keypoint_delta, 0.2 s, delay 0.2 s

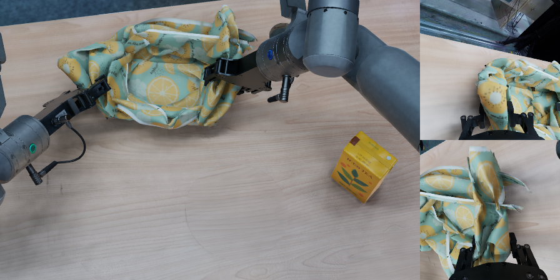R 25 875 475, -44 87 23, 89 46 -4, 44. L -177 880 469, 44 48 76, 79 -61 -7, 32. Camera 941, 0 92 40, 100 0 0

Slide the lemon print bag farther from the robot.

R500500505506503500499498500 L498499505495503501501497500
